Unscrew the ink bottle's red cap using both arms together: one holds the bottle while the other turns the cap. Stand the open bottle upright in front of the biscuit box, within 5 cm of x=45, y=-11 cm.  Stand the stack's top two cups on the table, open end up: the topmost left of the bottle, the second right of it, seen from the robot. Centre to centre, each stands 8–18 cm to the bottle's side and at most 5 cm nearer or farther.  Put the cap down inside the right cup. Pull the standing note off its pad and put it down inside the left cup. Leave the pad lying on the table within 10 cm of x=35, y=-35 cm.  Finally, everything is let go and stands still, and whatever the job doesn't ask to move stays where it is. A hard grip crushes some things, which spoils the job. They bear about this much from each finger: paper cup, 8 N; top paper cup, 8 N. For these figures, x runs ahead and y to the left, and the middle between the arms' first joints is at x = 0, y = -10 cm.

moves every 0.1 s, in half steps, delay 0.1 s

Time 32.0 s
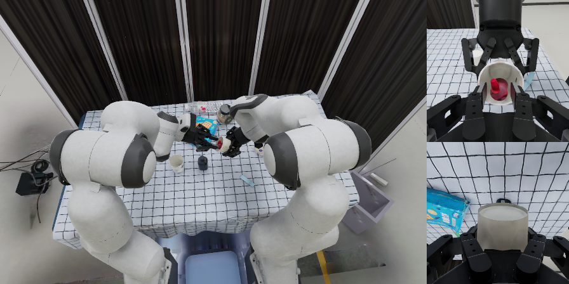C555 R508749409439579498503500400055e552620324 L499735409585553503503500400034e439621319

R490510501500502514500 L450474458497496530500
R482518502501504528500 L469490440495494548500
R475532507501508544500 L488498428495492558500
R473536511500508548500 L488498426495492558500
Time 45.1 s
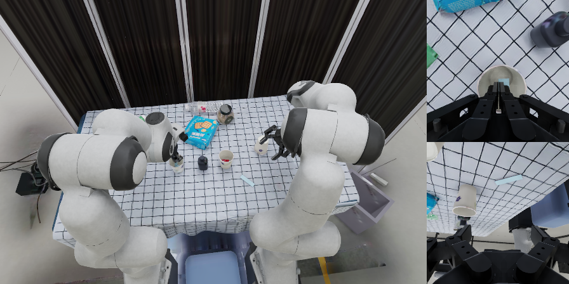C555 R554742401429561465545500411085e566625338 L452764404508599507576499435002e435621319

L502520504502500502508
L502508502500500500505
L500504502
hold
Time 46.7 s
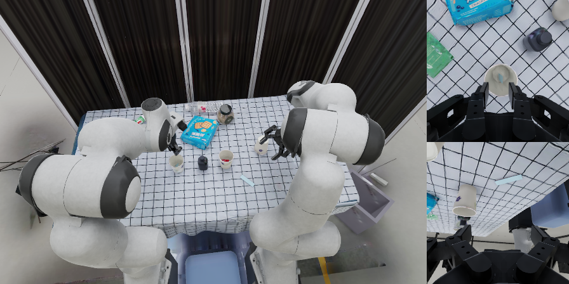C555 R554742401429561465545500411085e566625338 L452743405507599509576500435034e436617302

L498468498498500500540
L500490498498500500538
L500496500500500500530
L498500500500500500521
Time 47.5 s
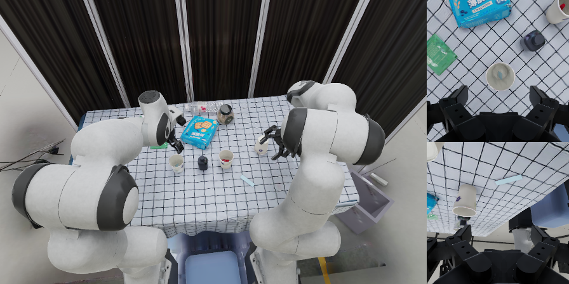C555 R554742401429561465545500411085e566625338 L452737404507599508576500435085e436617297

hold
hold
hold
hold
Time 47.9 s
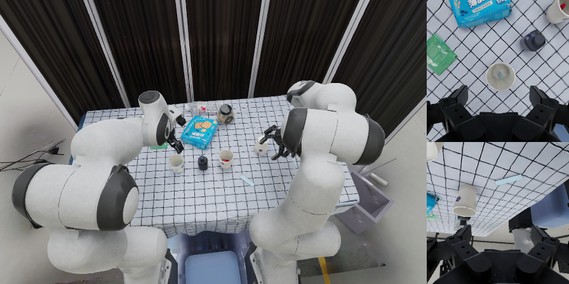C555 R554742401429561465545500411085e566625338 L452737404507599508576500435085e436617297

hold
hold
hold
hold
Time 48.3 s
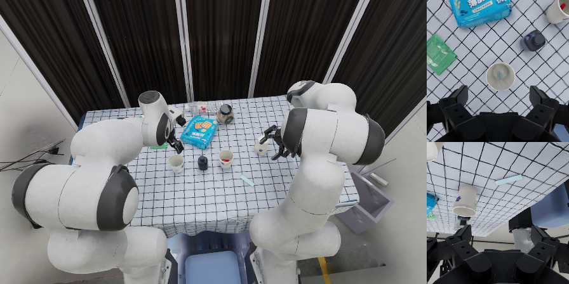C555 R554742401429561465545500411085e566625338 L452737404507599508576500435085e436617297

hold
hold
hold
hold
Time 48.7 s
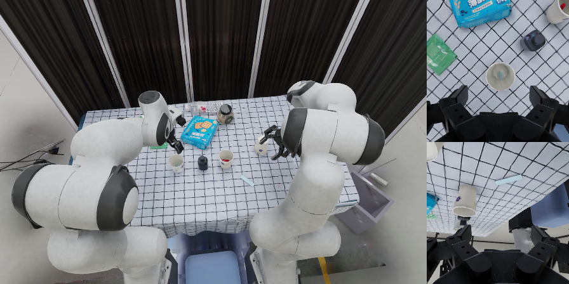C555 R554742401429561465545500411085e566625338 L452737404507599508576500435085e436617297

done
